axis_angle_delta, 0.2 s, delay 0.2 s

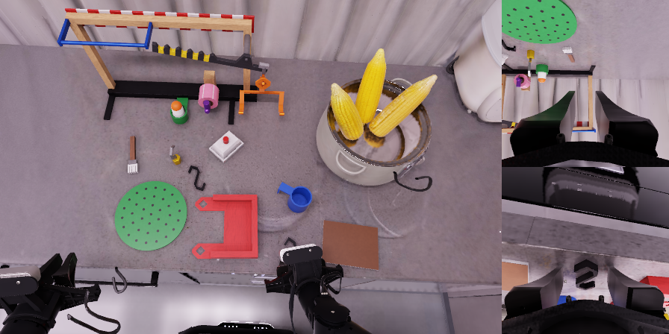R 241 -114 16, 57 13 -81, -21 98 0, 53. L 207 323 174, 82 9 -57, -10 100 1, 19. Camera 139 0 772, 40 -1 -91, 3 -100 2

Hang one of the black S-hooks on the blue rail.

right position: 0.1 -0.1 0.0; rotation: 0.13 0.05 -0.99 0.5; gripper: 0.0
left position: 0.0 0.0 0.0; gripper: 2.0
